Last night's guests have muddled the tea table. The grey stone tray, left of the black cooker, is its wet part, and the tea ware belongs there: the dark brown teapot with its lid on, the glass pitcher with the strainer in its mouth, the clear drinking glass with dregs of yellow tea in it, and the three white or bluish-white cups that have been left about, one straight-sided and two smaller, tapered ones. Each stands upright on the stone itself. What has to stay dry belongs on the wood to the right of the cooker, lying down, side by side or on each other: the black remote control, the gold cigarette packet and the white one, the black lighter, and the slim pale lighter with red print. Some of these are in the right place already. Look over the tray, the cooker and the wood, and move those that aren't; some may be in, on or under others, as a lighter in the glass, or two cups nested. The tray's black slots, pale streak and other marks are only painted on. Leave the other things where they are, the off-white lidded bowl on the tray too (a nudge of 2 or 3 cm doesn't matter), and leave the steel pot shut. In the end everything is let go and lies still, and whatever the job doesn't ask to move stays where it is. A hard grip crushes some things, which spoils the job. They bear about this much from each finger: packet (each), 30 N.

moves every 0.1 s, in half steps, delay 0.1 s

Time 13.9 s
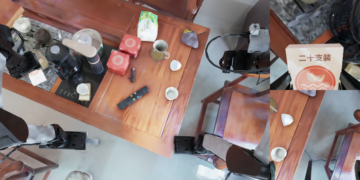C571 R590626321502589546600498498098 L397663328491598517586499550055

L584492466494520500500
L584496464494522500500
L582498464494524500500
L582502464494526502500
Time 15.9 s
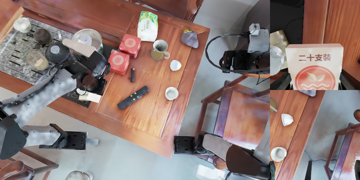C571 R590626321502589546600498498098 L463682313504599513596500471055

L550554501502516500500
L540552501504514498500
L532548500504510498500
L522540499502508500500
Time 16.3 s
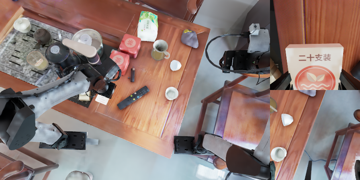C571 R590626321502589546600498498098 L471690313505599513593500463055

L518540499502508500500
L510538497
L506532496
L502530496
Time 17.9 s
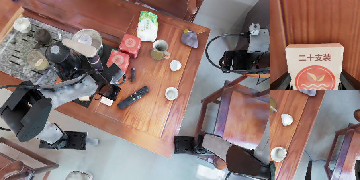C571 R590626321502589546600498498098 L475701314507599514592499460059

L493514490498502504515
L493510492
L494506496
hold
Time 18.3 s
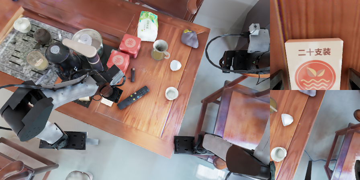C571 R590626321502589546600498498098 L474702313506599513592500460079

hold
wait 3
L500482496
L498464494
L502438498502504498500
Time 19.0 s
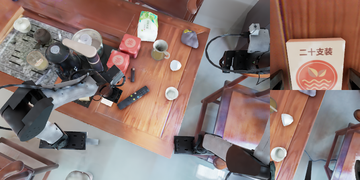C571 R590626321502589546600498498098 L474702313505599513592500460079

L508412503506508496500
L528396526511514491500
L539398540513518491500
L548410553517526491500
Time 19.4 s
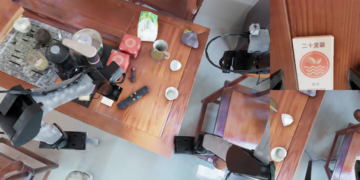C571 R590626321502589546600498498098 L476692315508598516590500457079

L552418561519532491500
L552432563521536489505
L552442565523540486505
L539460545517532489500
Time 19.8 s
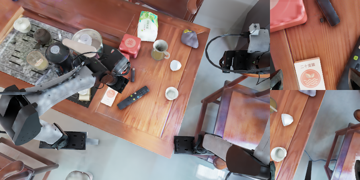C571 R590626321502589546600498498098 L484681323516596524583500444082

L544458551519534483500
L554452559520536477500
L565446570524542470507
L571442575528546466507
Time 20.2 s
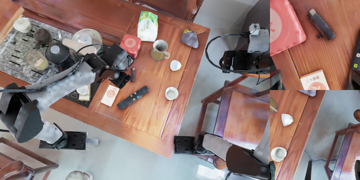C571 R590626321502589546600498498098 L488677330524593528573501432084

L577444577528548464507
L583446579528550462500
L590446582525548460507
L590448582523546460505
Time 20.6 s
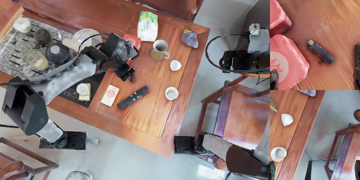C571 R590626321502589546600498498098 L496674340541586530558500419093

L579448569520540465500
L579450565518536467500
L580452565516532469500
L581454567514530471500
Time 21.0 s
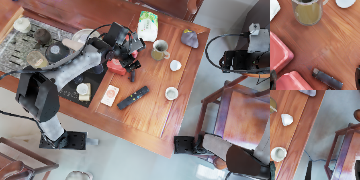C571 R590626321502589546600498498098 L506672351556579527544499410097

L579462567512526473500
L570468561511522477500
L557470548507518482500
L549476537505514486500
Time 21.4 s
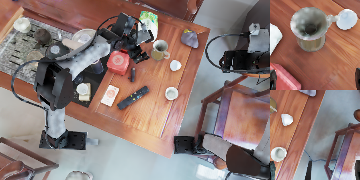C571 R590626321502589546600498498098 L517671361565572524535500406097

L540482527503510488500
L536486522501508490500
L527488512499508492500
L523490511499508492500
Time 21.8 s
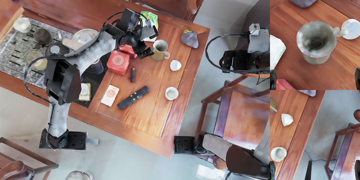C571 R590626321502589546600498498098 L522671366567570524533500406097

L520490507499508492500
L523490509501506492500
L522490507501506492500
L522490507501506492500
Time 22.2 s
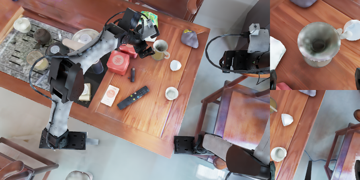C571 R590626321502589546600498498098 L523673368567571523533500406097

L524490506501506492500
L524488504501506492500
L520486503501506492500
L518482501501506492500
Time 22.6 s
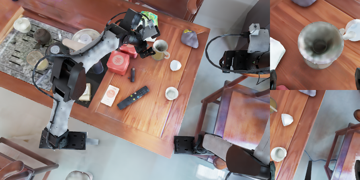C571 R590626321502589546600498498098 L524675368567571522532499405097

L516480501503506492500
L516480501503506492500
L516480501503506492500
L514480501503506492500
L512484501502504494500
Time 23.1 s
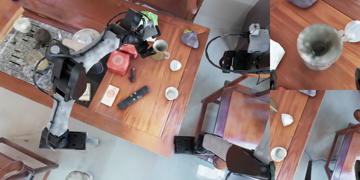C571 R590626321502589546600498498098 L525674368568570522532499405097

L508492501
L504498502
hold
hold
